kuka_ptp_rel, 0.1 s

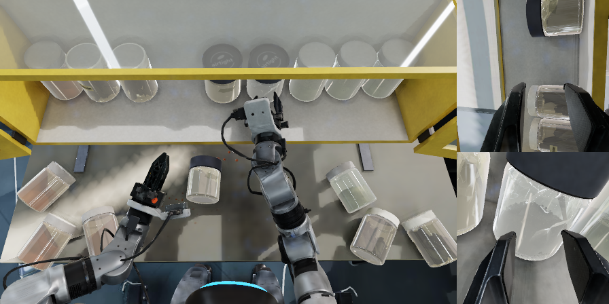R joints -67 -7 11 6 6 60 -19, 484 -54 236, 99 1 -12, 5 -94 35, 36. L joints -45 93 -64 -50 10 45 38, 322 154 238, 92 -31 24, 27 6 -96, 30. Camera 90 7 805, 41 3 -91, 6 -100 0

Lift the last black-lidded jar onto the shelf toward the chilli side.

R: PTP_REL {A1 0.96, A2 -1.11, A3 0.39, A4 -4.87, A5 0.93, A6 3.86, A7 1.70}
R: GRIP(17.8)
L: PTP_REL {A1 -0.98, A2 0.26, A3 0.43, A4 0.44, A5 -2.30, A6 -2.12, A7 -3.33}
L: GRIP(48.3)
